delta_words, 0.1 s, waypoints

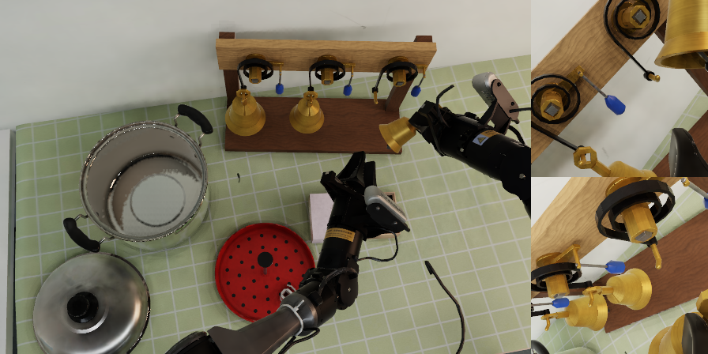R 247 743 359, -39 67 63, 68 67 -30, 11. L 162 801 311, 30 13 94, 66 68 -31, 22. Camera 987, 0 94 34, 100 0 0

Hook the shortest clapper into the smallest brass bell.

R left 4 down 31 away 7 tipaway 8 ccw 3 tipright 7 close 11 L left 37 up 22 near 14 tipaway 1 cw 1 tipright 1 open 1
